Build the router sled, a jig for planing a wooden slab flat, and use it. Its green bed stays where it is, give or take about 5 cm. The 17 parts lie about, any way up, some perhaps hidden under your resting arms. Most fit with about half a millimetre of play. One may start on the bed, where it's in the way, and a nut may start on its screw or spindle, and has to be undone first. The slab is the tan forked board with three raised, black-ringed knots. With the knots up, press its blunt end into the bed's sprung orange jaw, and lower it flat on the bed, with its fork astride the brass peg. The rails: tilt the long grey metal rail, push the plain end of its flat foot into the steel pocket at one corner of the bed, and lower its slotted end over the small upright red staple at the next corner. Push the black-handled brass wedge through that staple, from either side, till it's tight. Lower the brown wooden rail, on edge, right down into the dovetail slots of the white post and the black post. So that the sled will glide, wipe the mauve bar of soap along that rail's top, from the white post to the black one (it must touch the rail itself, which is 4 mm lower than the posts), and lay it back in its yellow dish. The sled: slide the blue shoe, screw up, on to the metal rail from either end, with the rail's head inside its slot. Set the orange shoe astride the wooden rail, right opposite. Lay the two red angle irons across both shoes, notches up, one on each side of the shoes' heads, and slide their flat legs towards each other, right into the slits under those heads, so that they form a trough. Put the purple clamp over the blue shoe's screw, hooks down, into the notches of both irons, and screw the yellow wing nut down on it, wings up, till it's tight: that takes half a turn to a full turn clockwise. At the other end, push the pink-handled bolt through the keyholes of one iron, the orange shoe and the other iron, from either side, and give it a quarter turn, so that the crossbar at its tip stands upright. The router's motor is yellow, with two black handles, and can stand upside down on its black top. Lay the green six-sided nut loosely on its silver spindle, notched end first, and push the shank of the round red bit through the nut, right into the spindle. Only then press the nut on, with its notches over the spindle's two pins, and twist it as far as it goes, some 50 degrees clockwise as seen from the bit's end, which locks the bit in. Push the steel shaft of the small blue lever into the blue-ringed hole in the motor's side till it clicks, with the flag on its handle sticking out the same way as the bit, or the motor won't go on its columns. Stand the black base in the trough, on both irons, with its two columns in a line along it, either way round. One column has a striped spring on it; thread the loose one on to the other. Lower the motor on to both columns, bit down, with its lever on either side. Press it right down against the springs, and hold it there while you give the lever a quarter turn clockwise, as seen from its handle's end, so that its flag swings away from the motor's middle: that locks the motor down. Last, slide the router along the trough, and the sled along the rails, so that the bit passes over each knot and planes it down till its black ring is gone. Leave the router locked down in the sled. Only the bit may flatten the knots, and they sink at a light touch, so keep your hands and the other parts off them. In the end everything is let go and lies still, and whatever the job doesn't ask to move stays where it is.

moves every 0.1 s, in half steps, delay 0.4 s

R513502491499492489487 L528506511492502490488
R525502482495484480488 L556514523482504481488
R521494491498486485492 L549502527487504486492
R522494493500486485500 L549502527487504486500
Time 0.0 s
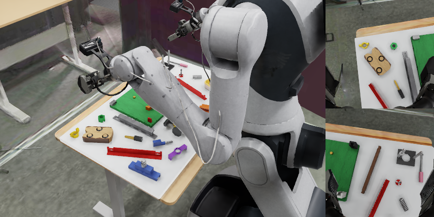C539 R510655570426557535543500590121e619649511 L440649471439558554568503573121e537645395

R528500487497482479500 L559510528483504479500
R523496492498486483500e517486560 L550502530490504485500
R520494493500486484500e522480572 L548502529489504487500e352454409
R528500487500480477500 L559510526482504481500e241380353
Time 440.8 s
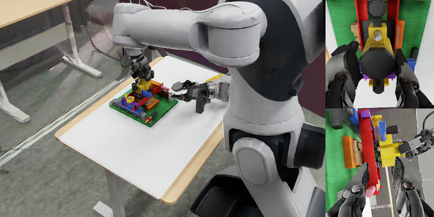C539 R509694514402495481501402517033e625640539 L480685525516597519581498441045e479587444

Re510506484 L508496517
Re511506482 L503498511
L500500506
L501502504
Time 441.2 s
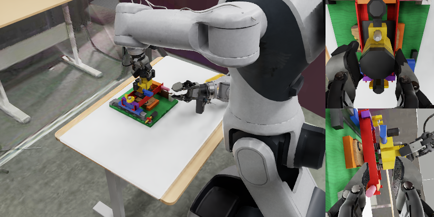C539 R509694513402495481501402518033e625640538 L481685527516597519581498441045e480587445

L501504504
L501502504
L501500504
L501500504
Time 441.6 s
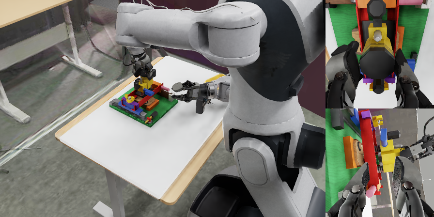C539 R509694513402496481501402518033e626641536 L482685528516597519581498441045e481587446

L501500504
hold
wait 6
L499496502
L500494500
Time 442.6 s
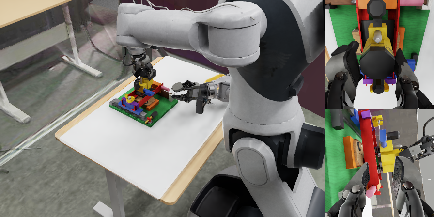C539 R509694513402496481501402518033e626641536 L482686529516597520581498441045e481588447

L500494500
L500492500
L495492495
L490494491
L488494491
L490496491
L488496489
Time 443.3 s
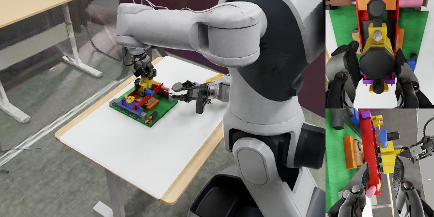C539 R509694513402496481501402518033e626641536 L482685529517597520581498441045e481588446

L488496491
L488494491
L490494489
L490496491
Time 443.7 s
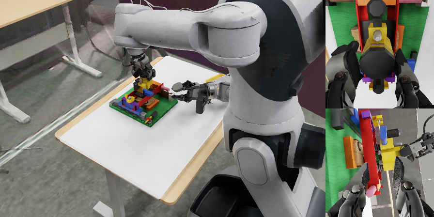C539 R509694513402496481501402518033e626641536 L481685527517597520581498441045e480587445

L488496491
L488496489
L488496489
L488496491
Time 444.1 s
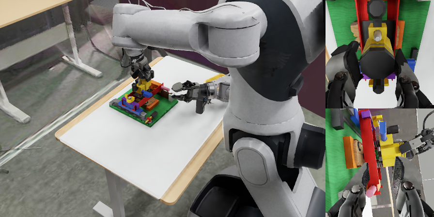C539 R509694513402496481501402518033e626641536 L480685525517597520581498442045e478587443

L488496491
L488494491
L488494489
L488496489
